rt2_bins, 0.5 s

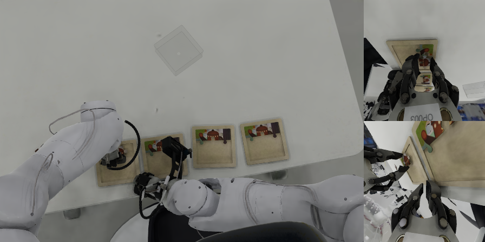R 338 135 16, 42 56 -71, -42 -57 -71, 6. L 421 181 20, -2 1 -100, 100 -5 -2, 24. Camera 131 59 1392, 24 -4 -97, -18 -98 0

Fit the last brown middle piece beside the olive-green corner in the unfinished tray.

0 128 128 128 128 128 128 239 129 129 128 128 128 129 205
